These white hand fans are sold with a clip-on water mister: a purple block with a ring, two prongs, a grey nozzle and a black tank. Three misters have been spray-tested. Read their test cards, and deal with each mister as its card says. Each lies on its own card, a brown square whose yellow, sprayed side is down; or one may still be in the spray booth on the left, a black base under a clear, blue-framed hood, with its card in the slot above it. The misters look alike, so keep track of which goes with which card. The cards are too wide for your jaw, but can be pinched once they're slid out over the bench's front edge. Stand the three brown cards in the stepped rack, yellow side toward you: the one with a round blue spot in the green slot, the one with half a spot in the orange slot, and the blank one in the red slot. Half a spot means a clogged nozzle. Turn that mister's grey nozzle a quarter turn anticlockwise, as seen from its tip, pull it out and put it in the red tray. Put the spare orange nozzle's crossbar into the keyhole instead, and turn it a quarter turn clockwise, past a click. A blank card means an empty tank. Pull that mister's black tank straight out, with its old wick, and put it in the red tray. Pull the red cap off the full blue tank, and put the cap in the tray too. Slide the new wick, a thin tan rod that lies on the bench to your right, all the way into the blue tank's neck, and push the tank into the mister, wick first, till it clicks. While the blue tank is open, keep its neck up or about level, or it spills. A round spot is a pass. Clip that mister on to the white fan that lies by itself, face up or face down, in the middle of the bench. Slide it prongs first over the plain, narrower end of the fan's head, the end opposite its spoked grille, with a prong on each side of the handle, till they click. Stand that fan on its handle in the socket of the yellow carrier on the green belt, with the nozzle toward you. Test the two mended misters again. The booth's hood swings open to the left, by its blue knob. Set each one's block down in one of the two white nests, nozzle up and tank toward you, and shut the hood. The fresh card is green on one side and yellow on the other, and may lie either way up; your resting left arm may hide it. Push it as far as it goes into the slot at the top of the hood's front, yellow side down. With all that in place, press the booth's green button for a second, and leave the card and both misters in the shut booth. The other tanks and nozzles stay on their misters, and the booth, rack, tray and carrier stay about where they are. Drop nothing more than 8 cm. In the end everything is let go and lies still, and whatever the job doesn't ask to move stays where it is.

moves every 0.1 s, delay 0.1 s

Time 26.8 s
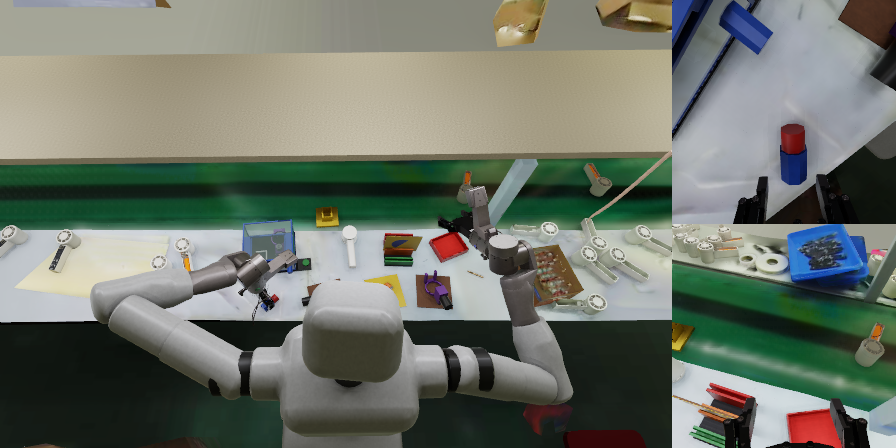C559 R586745404478557579596499528070e623740283 L439800354500600500571500430046e382693316

L501512499
L501511498
L501508498e500509502
L501507499e500509501
L501507500
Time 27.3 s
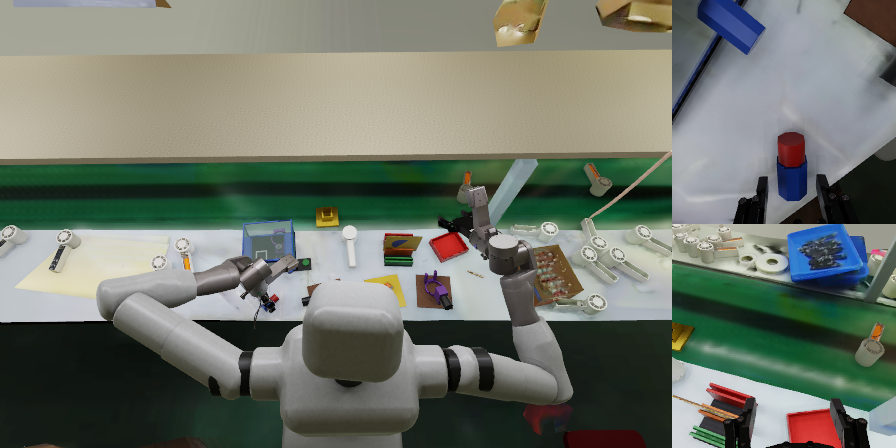C559 R586745404478557579596499528070e623740283 L439805353500600500571500430046e383695318

L500508500
L501508500
L501505500
L501502499499499500460
L501501500500499500460
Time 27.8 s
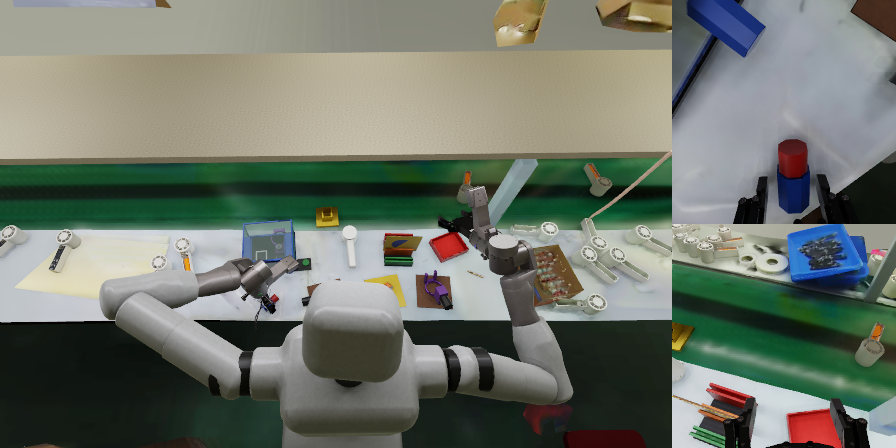C559 R586745404478557579596499528070e623740283 L439808353500600500572500430033e383697319

L501501500500500500468
L501500500500500500473
L501500500500500500473
L501500500500501500473
hold
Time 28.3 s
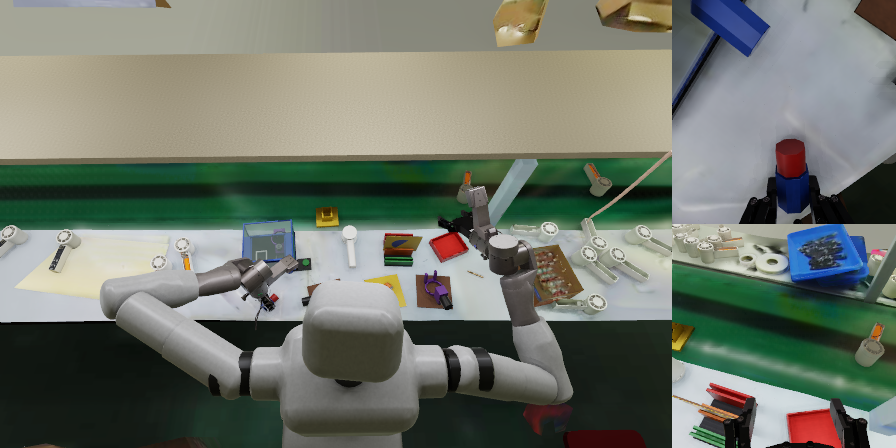C559 R586745404478557579596499528070e623740283 L439808353500600500572500430028e383697319

hold
hold
hold
R486502494499496505472 L503488500
R471504488498491509472 L504475500
R475504490498492508483e507489491 L503476504
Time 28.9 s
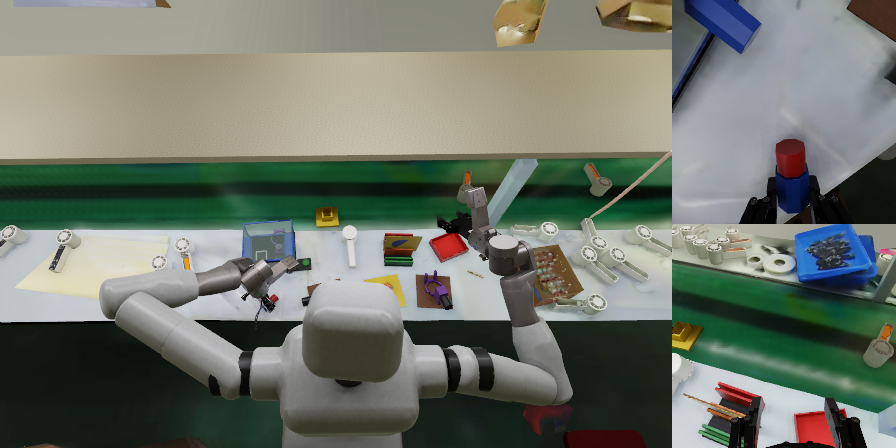C559 R582746403472557577595503532053e623740282 L440805353499600499571500430028e383696319

R478504491499494507500e509485491 L514481509503504496490
R478506489498493507500 L526482512504508492490
R475506487497492508500 L528482512505509492490
R476505489498492508500 L527483512505508492490
R473506489498492509500e504492496 L530483513504509492490
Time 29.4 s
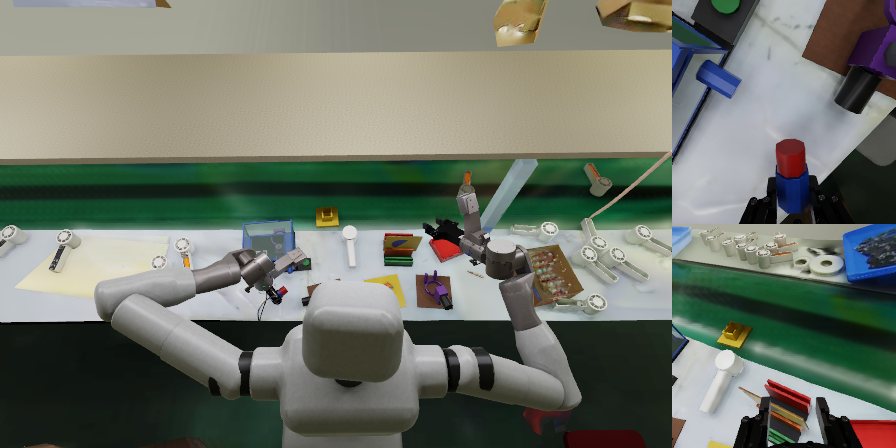C559 R569747398453553571588518545043e624737279 L449796356509600503563497423028e383693317

R474506489498493509500e505492497 L529483513504509492490
R475507488497492508500 L529483514505509492490
R473507488497491508500 L530483514505509492490e507488508
R474505489498492508500 L529483514505509492490e508487509
R474504489498492508500 L527483514505509493490
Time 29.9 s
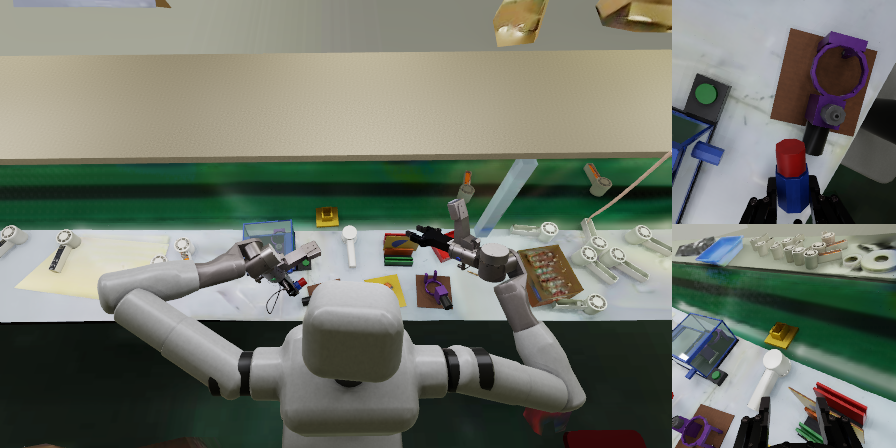C559 R555749393435546561576533556043e625736279 L465788362526596507548493413028e385691320

R473504489498492509500 L528483514505509493490
R474504490498492509500 L528483514505508492490
R474504489498492509500 L528483513504508492490
R473503489498492509500 L530483514504509492490
R474503490498492509500 L529483514505509492490
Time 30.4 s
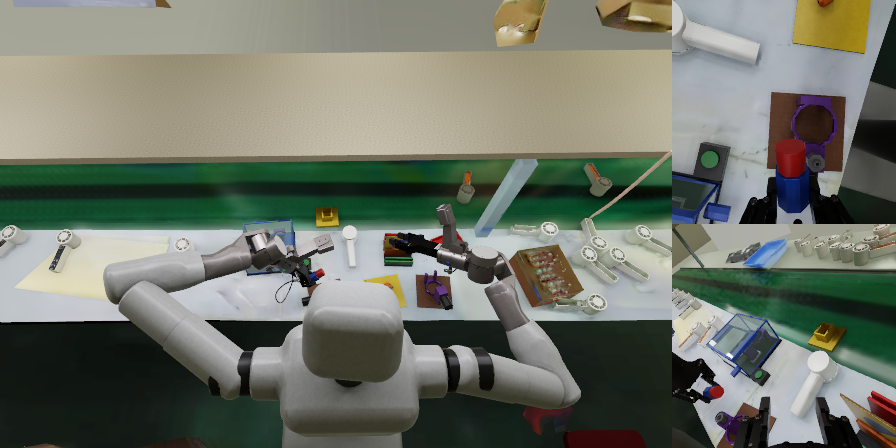C559 R541751387421536549561545565043e624738281 L480780367540591508533493406028e388688325

R474503490499492509500 L528483514505509492490
R473503490499492509500 L529483513504509492490
R473503489498492509500 L529484513504508493490e508505512
R471503489498491509500 L516491508503504496490e504506507
R468504488498490511500 L506497502
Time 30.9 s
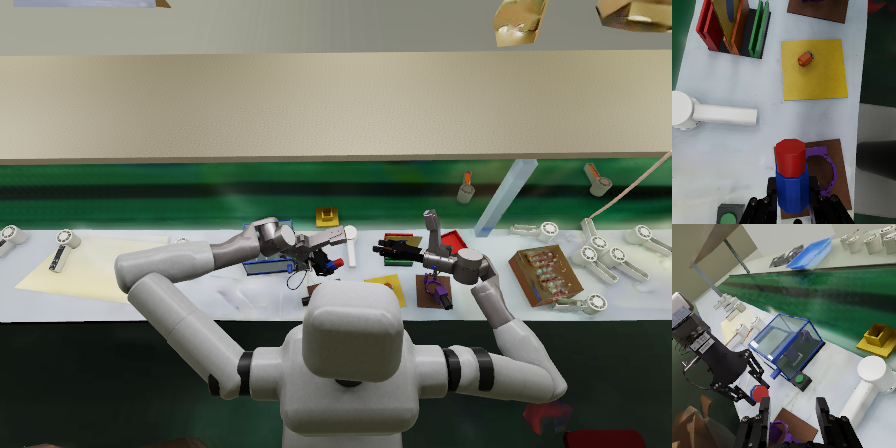C559 R527753382409523535542556572043e620744285 L494772373553584507517497402028e393687329

R475502491499493509500
R479505493499496505500
R480507494499497503500
R480508494499497503500
R488504497
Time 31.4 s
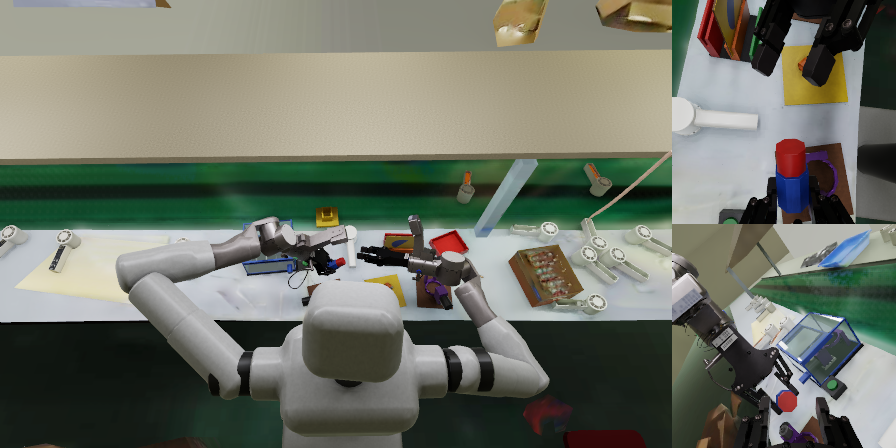C559 R515756378404514526528561574043e615750288 L495771373554584507517497401028e393688330

R491504498
R491505498
R491505498
R493504499
R493504499
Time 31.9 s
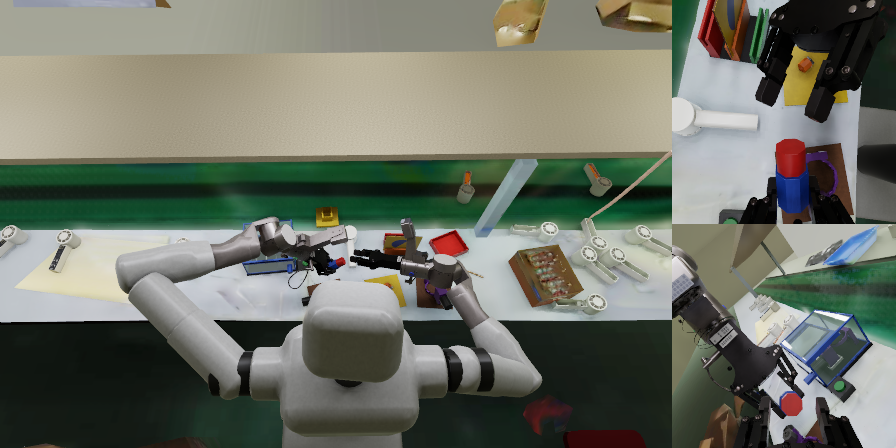C559 R510758377404512525527561574043e612753289 L495771373554584507517498401028e393688330

R493504499
R494504499
R495503500
R497502500
hold
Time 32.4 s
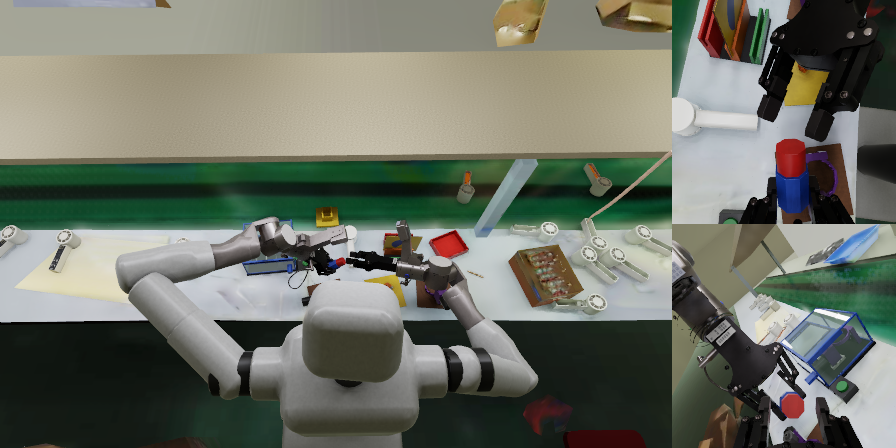C559 R507760376404512524527561574043e610755289 L495771373554584507517497401028e393688330

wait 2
R494504500
R490507499500499500500
R489507498
R491505499499499501500
R495503499
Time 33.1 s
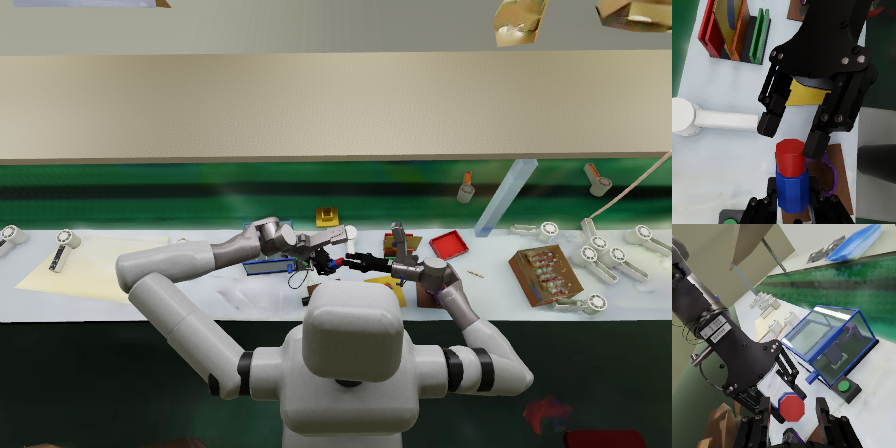C559 R504763376404512524526562574043e609756290 L495771373554584507517497401028e393688330

R496502500
R495503499
R494504499
R494504499
R495503499
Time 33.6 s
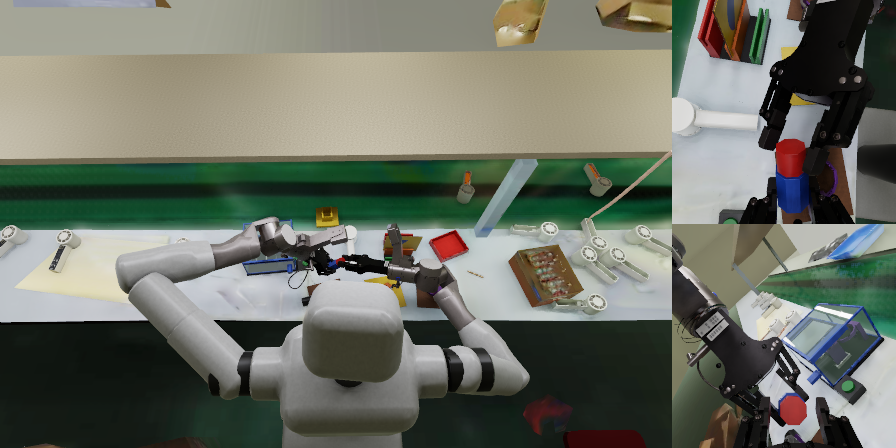C559 R501765375403512523526562574043e607758291 L495771373554584507517497401028e393688330

R497501500500500500460
R499500501500500500460
R500500501500500500471
R500500500500499500477
R500500500500499500477
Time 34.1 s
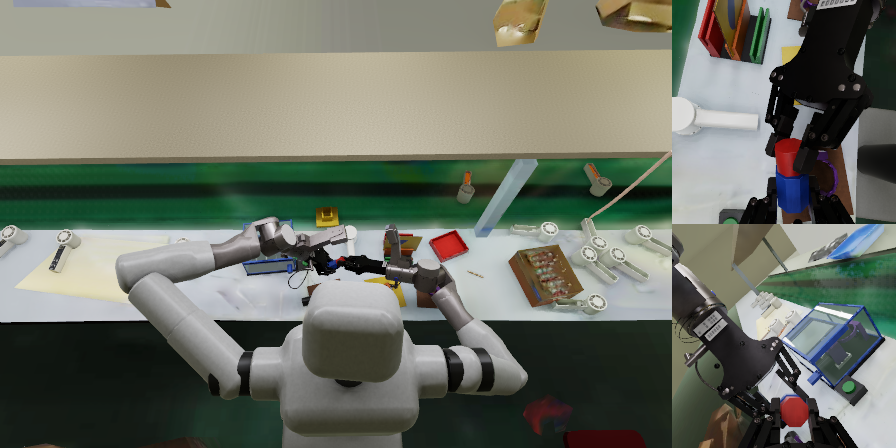C559 R500765375403512523525562574024e606758291 L495771373554584507517498401028e393688330

R500500500500500500477
hold
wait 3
R503498500
R506497501
R508495502
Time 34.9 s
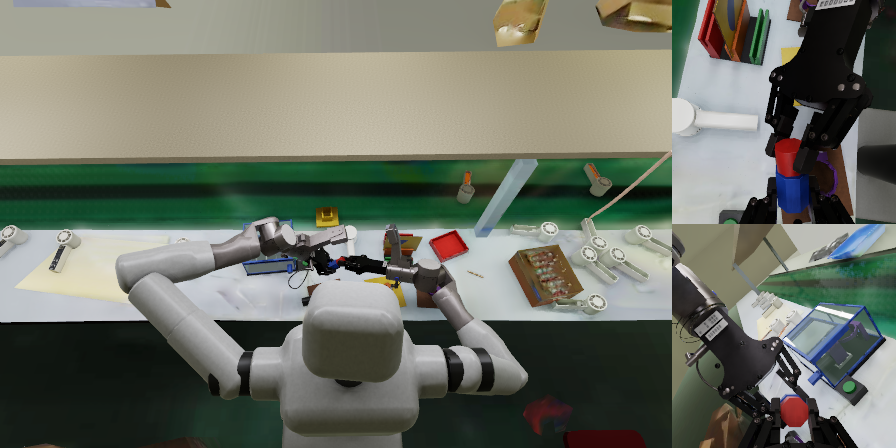C559 R501764375403512523525562574024e607758291 L496771373554584507517497401028e393688330

R509495502 L498501500
R513492503 L498501501
R517489503
R512493503
R504498501
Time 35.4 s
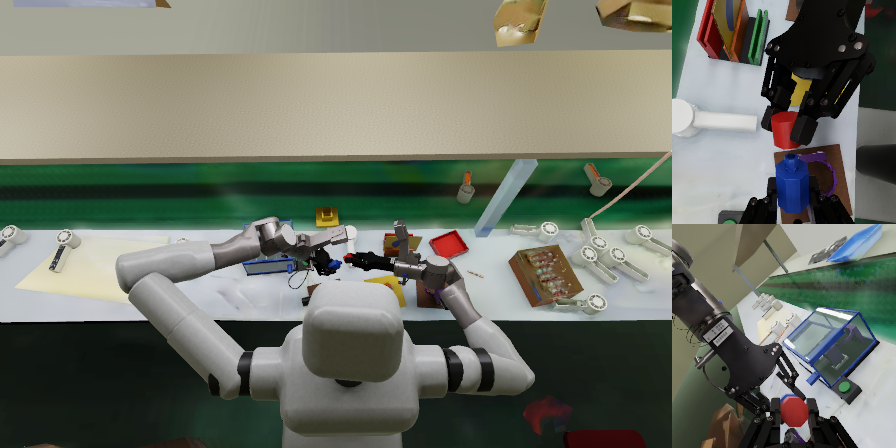C559 R506761376403512523525562574024e610755290 L496771373554584507516497401028e393688330

hold
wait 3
R515496503499502499490
R529492508499504498490
R529494509499504498490
R529498508498505497490
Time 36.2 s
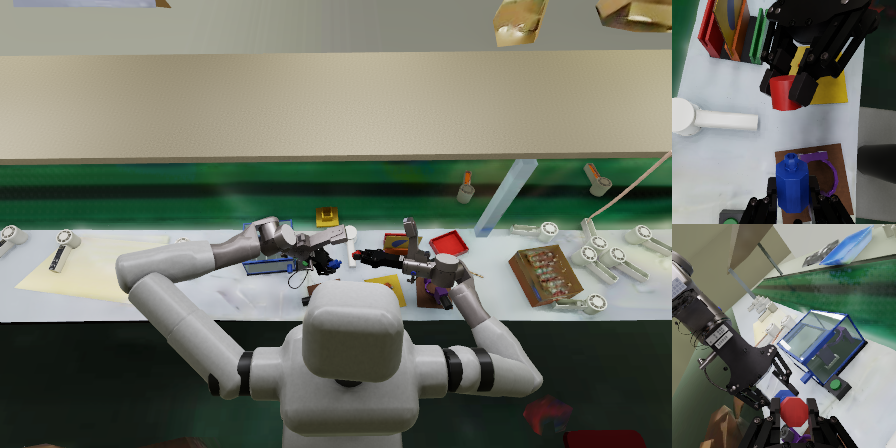C559 R514758378404513526529563573024e613752288 L495771373554584507517497401028e393688330

R533499509497507497490
R536500511497508496490
R524501506498505497490
R524501506498505497490
R530501508497507497490
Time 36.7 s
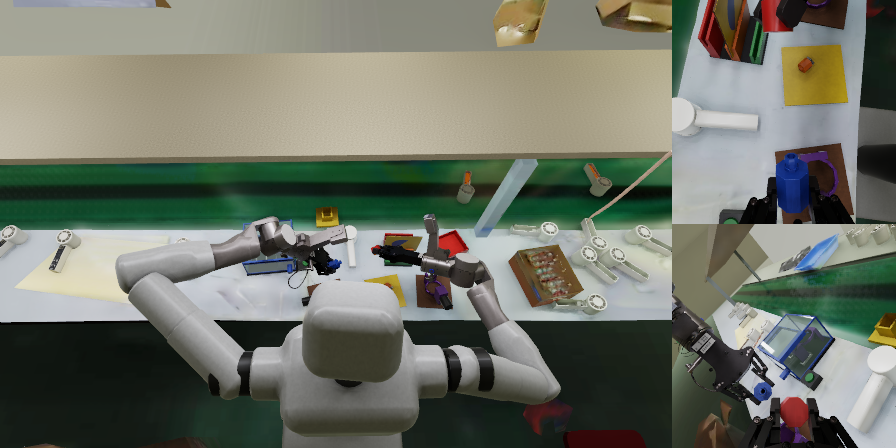C559 R528757382408519535538564566024e619746284 L495771373554584507517497401028e393688330

R536501511497508496490
R524502506498505497490
R524503508498505497490
R530505510497507497490
R537505513497509496490
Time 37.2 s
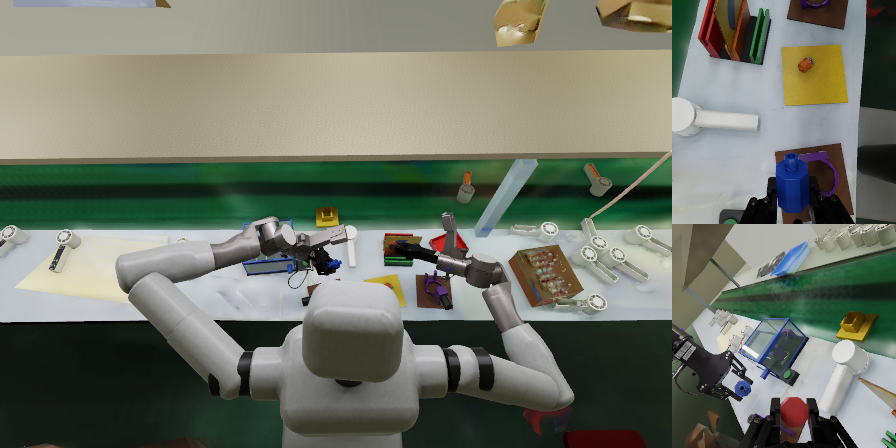C559 R542758386413524544548565559024e622741279 L495771373554584507517497401028e393688330

R523504507498505498490
R522506508497506497490
R528508511496509496490
R534509513496511495490
R533511513495512495490
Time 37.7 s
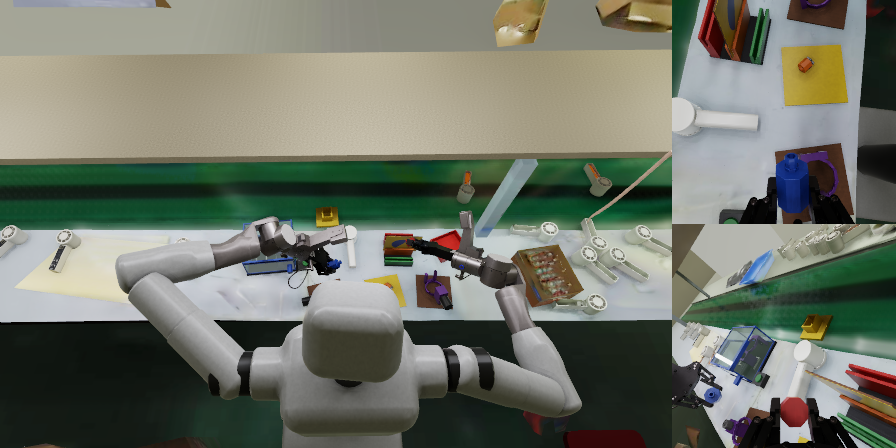C559 R557760391422532554559565547024e623738276 L495771373554584507517497401028e393688330

R533513514495512495490
R531513513495511496490
R531515514495511495490
R530516514496512495490
R527514514496511496490e495508500
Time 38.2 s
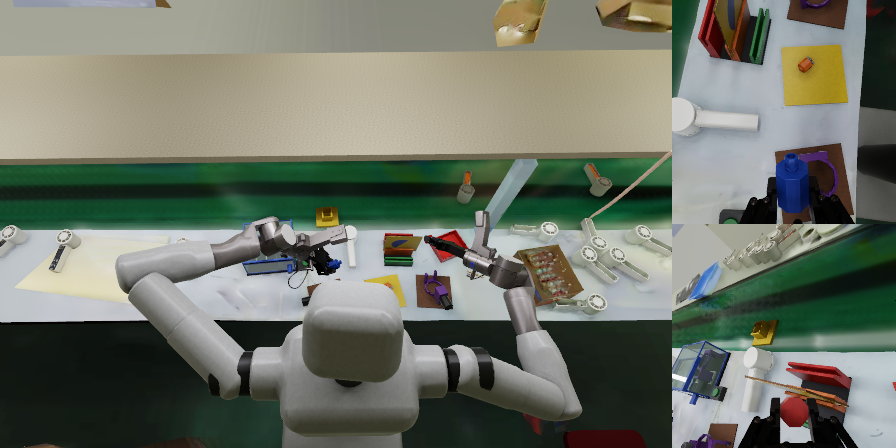C559 R574768397438544565573563527024e623739274 L495771373554584507517497401028e393688330

R524518514496512496490
R522521516496513495490
R516520513496510496490
R512522514496510496490
R511528515496512496490
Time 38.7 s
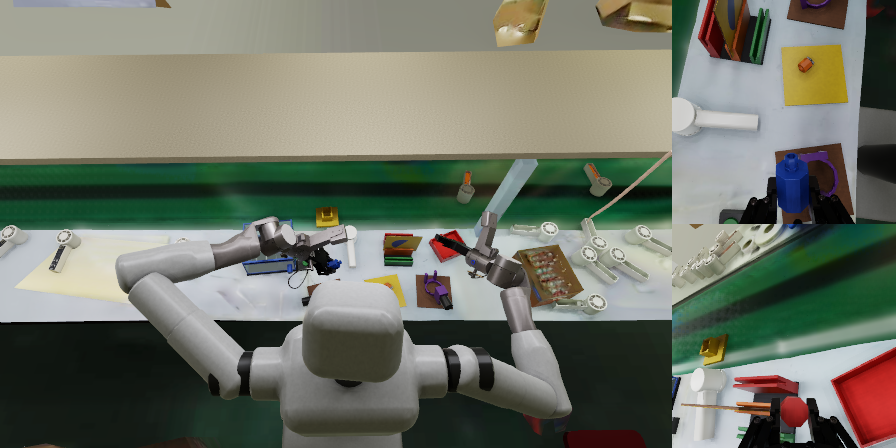C559 R587779405459556572583556503024e620744277 L495771373554584507517497401028e393688330

R507526512496510497490
R507526512496510496490
R507525513496510496490
R503523510497509497490
R502515508498506498490
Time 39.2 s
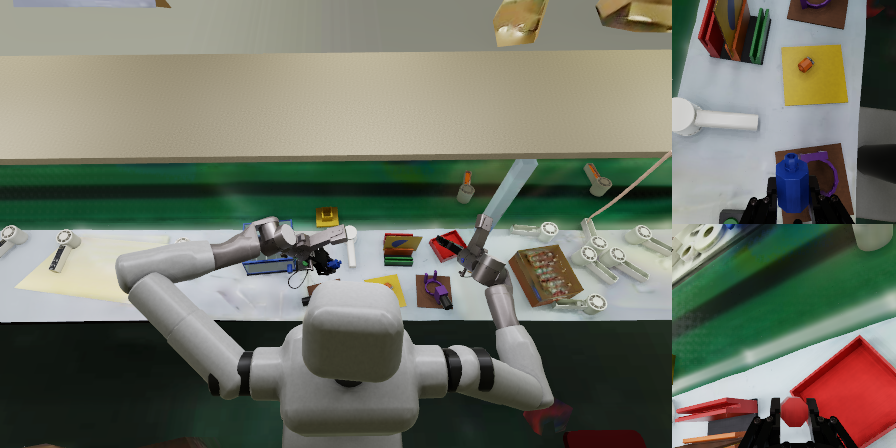C559 R591793410477564574585550483024e615750281 L495771373554584507517497401028e393688330

R500513504
R501512503
R500512501
R499510501
R499509501
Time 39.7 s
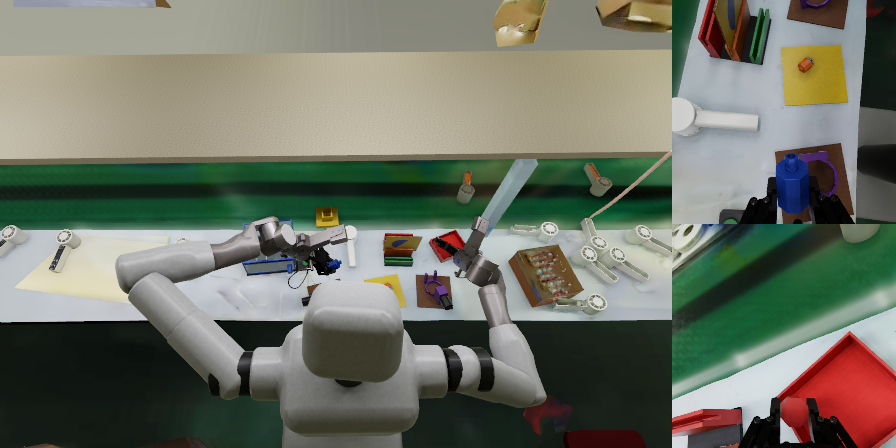C559 R591799411479565573585549481024e613753283 L495771373554584507517497401028e393688330

R499508501
R500507500
R500507500
R500506500
R499504500500501500514
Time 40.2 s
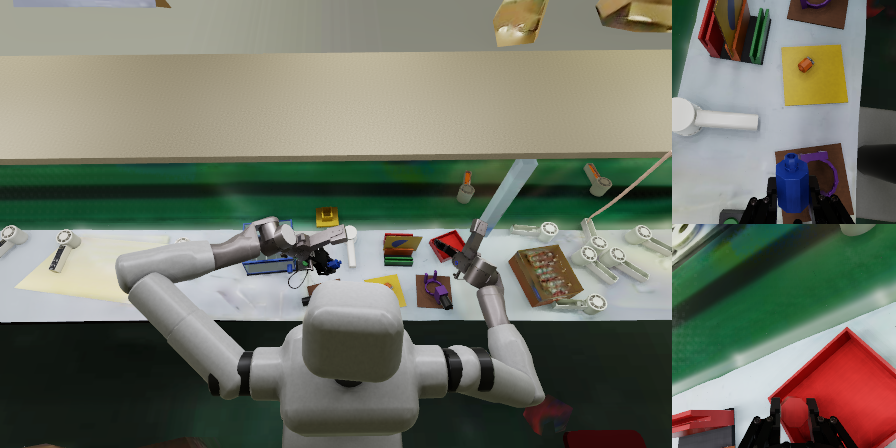C559 R592802411479565573585549481024e612753283 L495771373554584507517497401028e393688330

R499501501500501500513
R499500500500500500511
hold
hold
hold
